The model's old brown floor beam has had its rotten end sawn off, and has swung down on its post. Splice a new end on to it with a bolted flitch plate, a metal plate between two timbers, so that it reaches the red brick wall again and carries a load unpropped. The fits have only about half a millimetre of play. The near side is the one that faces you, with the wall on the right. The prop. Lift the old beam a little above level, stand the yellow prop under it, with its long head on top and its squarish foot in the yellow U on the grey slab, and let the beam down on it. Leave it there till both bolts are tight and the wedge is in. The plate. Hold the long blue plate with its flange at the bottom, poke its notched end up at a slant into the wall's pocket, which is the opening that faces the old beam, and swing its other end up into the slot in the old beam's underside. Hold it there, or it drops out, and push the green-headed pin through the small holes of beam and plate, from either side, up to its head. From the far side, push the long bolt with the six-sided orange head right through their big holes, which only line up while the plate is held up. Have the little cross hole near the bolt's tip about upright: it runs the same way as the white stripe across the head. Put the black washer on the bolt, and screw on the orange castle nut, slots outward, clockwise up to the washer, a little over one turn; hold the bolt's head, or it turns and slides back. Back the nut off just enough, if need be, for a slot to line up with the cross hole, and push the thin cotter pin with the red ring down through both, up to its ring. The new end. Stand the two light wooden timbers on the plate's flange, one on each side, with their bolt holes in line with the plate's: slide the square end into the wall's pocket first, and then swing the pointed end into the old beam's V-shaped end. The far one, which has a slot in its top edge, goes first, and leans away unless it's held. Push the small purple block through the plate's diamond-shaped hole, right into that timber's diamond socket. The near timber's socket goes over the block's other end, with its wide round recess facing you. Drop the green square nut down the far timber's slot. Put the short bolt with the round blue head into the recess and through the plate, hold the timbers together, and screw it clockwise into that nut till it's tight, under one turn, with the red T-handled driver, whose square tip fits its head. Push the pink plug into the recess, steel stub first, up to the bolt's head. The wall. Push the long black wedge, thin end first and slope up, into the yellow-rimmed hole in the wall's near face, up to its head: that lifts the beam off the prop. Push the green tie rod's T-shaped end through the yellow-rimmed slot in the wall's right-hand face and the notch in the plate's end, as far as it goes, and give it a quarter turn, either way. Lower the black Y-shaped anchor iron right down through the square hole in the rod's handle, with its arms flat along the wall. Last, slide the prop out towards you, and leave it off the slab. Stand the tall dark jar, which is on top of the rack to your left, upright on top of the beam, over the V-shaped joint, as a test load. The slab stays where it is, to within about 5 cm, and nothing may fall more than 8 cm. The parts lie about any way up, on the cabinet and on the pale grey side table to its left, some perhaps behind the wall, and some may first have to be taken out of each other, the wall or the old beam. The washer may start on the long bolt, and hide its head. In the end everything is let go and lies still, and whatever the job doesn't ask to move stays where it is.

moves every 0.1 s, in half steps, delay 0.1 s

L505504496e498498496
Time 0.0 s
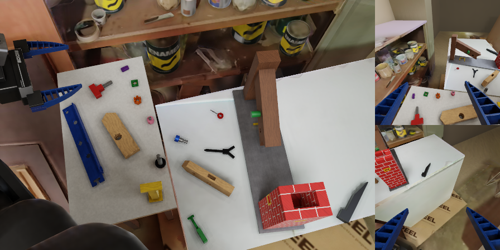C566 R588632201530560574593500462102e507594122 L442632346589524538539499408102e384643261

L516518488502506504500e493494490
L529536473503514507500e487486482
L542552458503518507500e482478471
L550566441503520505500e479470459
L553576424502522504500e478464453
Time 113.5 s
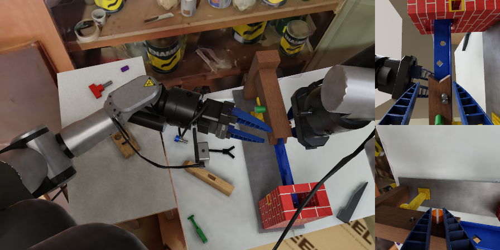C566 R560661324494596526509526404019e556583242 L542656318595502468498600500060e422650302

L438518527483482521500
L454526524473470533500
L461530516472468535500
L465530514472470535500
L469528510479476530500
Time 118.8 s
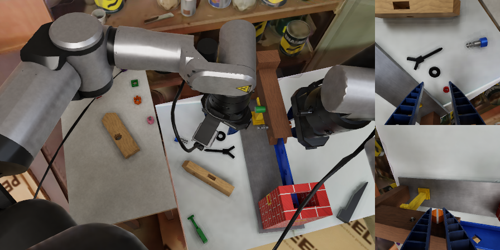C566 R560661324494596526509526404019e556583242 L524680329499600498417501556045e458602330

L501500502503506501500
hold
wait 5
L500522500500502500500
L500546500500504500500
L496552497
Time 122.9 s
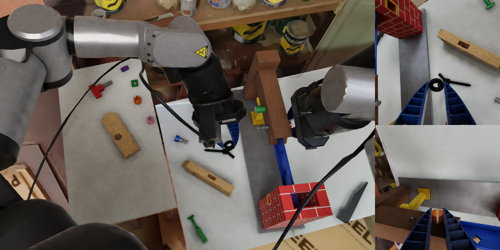C566 R560661324494596526509526404019e556583242 L528674317540579453409538486027e437604335

L510478498462460485490
L508478498463458487490
L507480501463458487490
L507480501462460485490e441540483
L508482503462460485490e443542478
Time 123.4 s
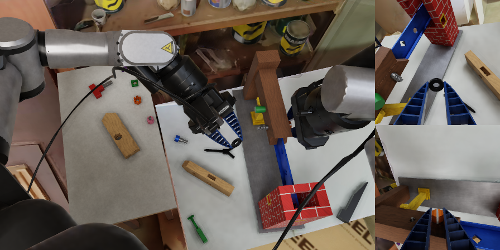C566 R560661324494596526509526404019e556583242 L531668317568553450428537441027e423611333

L508480503462458485490
L509482505462458485490
L509482505462460485490
L509484505462460485490
L509484505462460485490
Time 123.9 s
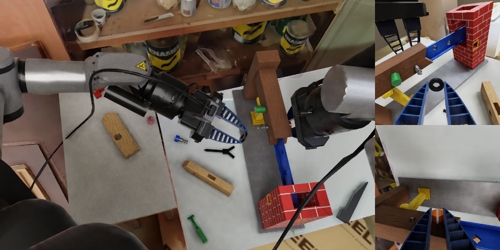C566 R560661324494596526509526404019e556583242 L534662319591527467462518409027e411623325

L512490506460460486490
L512490507460460486490
L512492507462460485490
L513494509462460485490
L511496508467466487490
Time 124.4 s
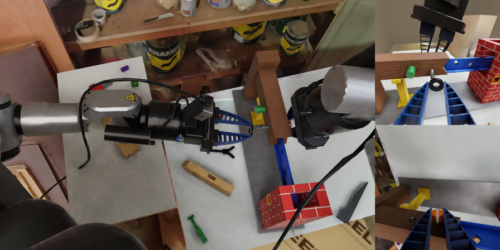C566 R560661324494596526509526404019e556583242 L538660321600507497498486401027e405638311

L508496507474472488490
L502496504486484493490
L498498501496496497490
L499498503
hold
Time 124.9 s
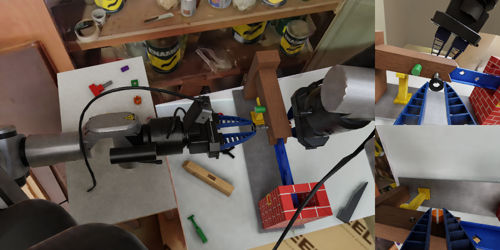C566 R560661324494596526509526404019e556583242 L539660322600502509509475404027e405647301

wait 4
L503500501
L505502502501498502490
L507500501
L506498499
L506498499
